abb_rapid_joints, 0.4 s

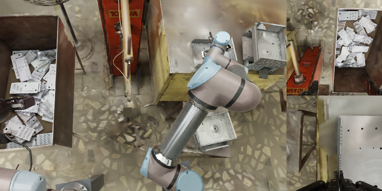R joints 52 -40 84 -143 -103 58, 632 -655 43, -3 -28 -96, 99 -11 0, 3. L joints 71 -127 111 -102 -81 -15, 373 308 538, 48 0 -88, 1 100 1, 88. Camera 145 -9 1165, 29 -13 -95, -16 -98 9
T_ROB_R: MoveAbsJ [51.6,-39.7,83.7,-142.6,-103.2,57.9], vmax, fine, tool0;
T_ROB_R: g_MoveTo 3.4;
T_ROB_L: MoveAbsJ [71.3,-126.6,111.1,-101.5,-81.2,-15.0], vmax, fine, tool0;
T_ROB_L: g_MoveTo 87.6;

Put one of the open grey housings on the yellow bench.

T_ROB_R: MoveAbsJ [51.6,-39.7,83.8,-142.6,-103.2,57.9], vmax, fine, tool0;
T_ROB_R: g_MoveTo 39.5;
